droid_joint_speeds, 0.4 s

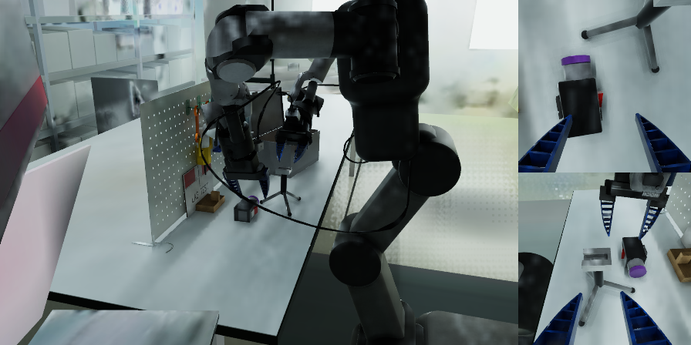R joints -62 -76 109 -98 -10 -38 -59, 252 -134 132, 1 87 -49, 100 -1 0, 43. L joints -90 44 -111 -94 -72 -37 -52, 311 55 78, -15 -29 -95, -99 8 13, 71. Camera -49 1175 575, 27 -90 -34, -96 -29 0

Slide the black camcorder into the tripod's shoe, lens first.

[0.00, 0.00, 0.00, 0.00, 0.00, 0.00, 0.00, 0.59, -0.18, -0.39, -0.09, 0.04, -0.71, -0.43, -1.11, 0.29]
